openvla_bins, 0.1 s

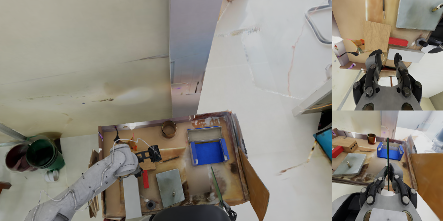R 241 398 1063, -18 -84 52, 97 -24 -5, 4. L -121 259 1114, 16 32 93, 32 88 -36, 31. Camera 1280, 0 -38 -93

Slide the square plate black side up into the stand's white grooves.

128 126 130 135 154 107 0 128 128 128 128 128 128 65
